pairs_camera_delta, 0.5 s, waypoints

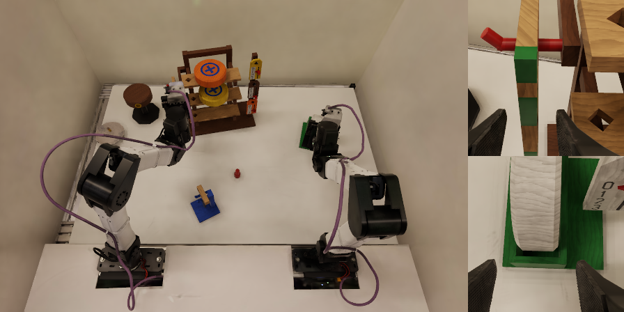R 302 -70 1033, 18 -52 83, 98 20 -9, 52. L -198 -199 984, -20 -85 48, 98 -17 10, 34. Camera 964, 1 -50 -86

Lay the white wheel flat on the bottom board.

R: position x=+4 y=-14 z=+22 rotation rx=-1.7 ry=+0.3 rz=+0.5 grip=+1 | L: position x=+1 y=+0 z=+2 rotation rx=+0.0 ry=-0.4 rz=+0.1 grip=+1
